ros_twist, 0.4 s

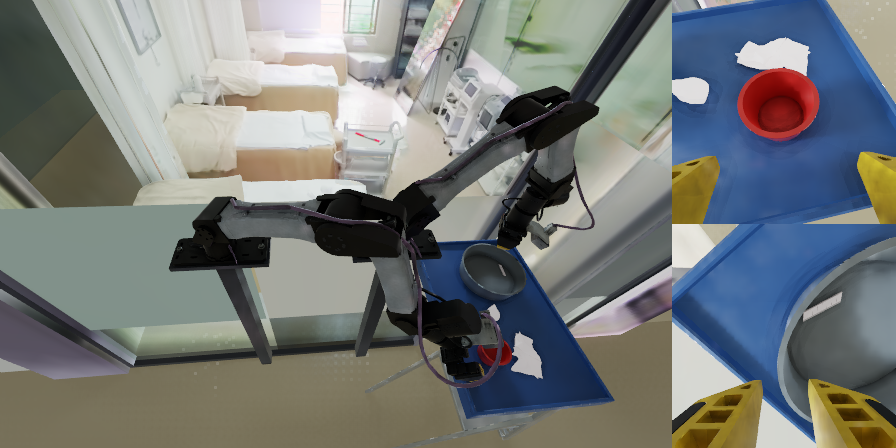R 87 -582 78, -7 5 -100, -83 54 9, 32. L -203 -374 53, -13 -79 -60, -98 17 -2, 94. Camera -406 4 732, 67 -10 -74, -9 -99 5

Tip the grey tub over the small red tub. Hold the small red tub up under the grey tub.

right_twist: {linear: {x: 0.000, y: 0.000, z: 0.000}, angular: {x: 0.00, y: 0.00, z: 0.00}}
right_gripper: {position: 0.032}
left_twist: {linear: {x: -0.003, y: 0.003, z: 0.000}, angular: {x: -0.01, y: 0.00, z: -0.01}}
left_gripper: {position: 0.094}
